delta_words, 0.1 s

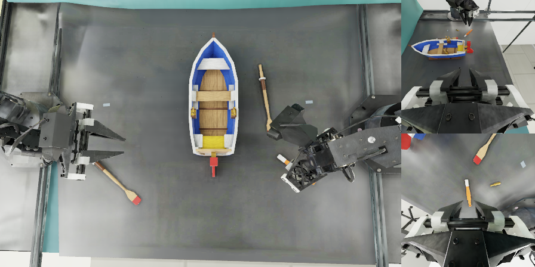R 220 739 58, -2 100 -2, 70 3 71, 29. L -196 639 90, 85 53 -4, -5 0 -100, 22. Camera 816, -3 98 18, 100 3 0

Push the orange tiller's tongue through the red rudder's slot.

R right 8 down 7 near 6 ccw 3 tipright 1 close 1 L right 0 tipaway 0 open 1
